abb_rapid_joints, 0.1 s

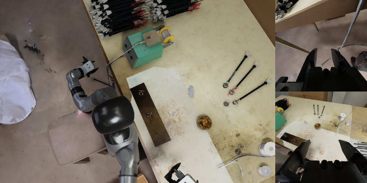R joints 66 -79 -127 -13 76 84 57, 169 -274 259, 74 32 -59, 38 -93 -2, 81. L joints 30 12 79 24 -2 -26 -67, -12 420 -66, 77 32 -55, 15 -93 -34, 36. Camera 14 -166 1153, 11 27 -96, 93 -38 0
T_ROB_R: MoveAbsJ [66.0,-78.9,-127.5,-13.3,75.8,84.4,57.4], vmax, fine, tool0;
T_ROB_R: g_MoveTo 81.4;
T_ROB_L: MoveAbsJ [29.7,11.6,79.4,23.6,-1.6,-26.2,-66.8], vmax, fine, tool0;
T_ROB_L: g_MoveTo 36.3;

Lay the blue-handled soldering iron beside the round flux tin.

T_ROB_L: MoveAbsJ [26.2,9.9,75.1,39.9,8.6,-46.5,-61.7], vmax, fine, tool0;
T_ROB_L: g_MoveTo 35.9;
